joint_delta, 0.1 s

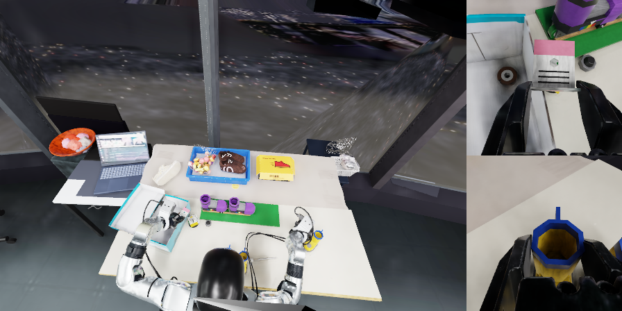R joints -28 -30 -17 -2 45 48 -42, 374 -354 87, 71 -55 -43, -61 -79 -1, 41. L joints -23 76 9 -5 -69 65 -25, 320 244 127, 63 -39 -67, -39 -91 16, 37. Camera -85 -15 1019, 67 5 -74, 11 -99 3

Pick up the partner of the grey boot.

R502499501504499499503459 L485502440681609396357494
